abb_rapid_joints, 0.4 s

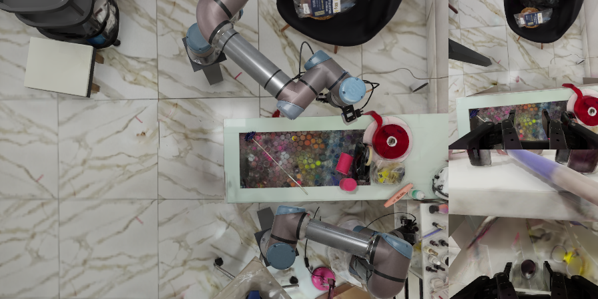R joints 55 -26 114 -224 -74 166, 649 -669 -131, 72 -16 -67, -22 -98 0, 51. L joints 27 -81 72 -80 -90 52, 366 44 402, 0 0 -100, 91 -42 0, 43. Camera 0 10 1981, -4 0 -100, 94 -35 -4
T_ROB_R: MoveAbsJ [55.5,-26.2,114.4,-224.5,-74.0,165.6], vmax, fine, tool0;
T_ROB_R: g_MoveTo 51.3;
T_ROB_L: MoveAbsJ [26.6,-81.4,71.5,-80.1,-89.5,52.0], vmax, fine, tool0;
T_ROB_L: g_MoveTo 43.4;

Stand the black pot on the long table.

T_ROB_R: MoveAbsJ [55.7,-26.0,113.3,-223.5,-74.3,165.8], vmax, fine, tool0;
T_ROB_R: g_MoveTo 50.8;
T_ROB_L: g_MoveTo 43.8;
